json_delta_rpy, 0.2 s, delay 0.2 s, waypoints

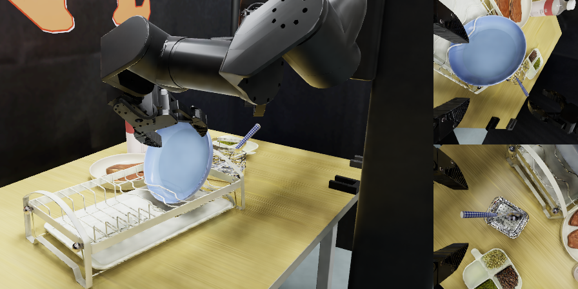R 240 -126 193, 5 3 -100, 72 -69 1, 88. L 216 212 217, 14 -77 -63, -86 -41 31, 89. Camera -364 911 522, 54 -77 -34, -82 -57 0

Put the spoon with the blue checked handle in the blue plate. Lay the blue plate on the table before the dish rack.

{"right": {"position": {"x": -4.3, "y": 2.9, "z": -27.0}, "rotation": {"roll": -0.5, "pitch": 1.4, "yaw": 0.3}, "grip": 0.53}, "left": {"position": {"x": -15.4, "y": -46.9, "z": -10.5}, "rotation": {"roll": -0.2, "pitch": -0.1, "yaw": -0.5}, "grip": 0.49}}
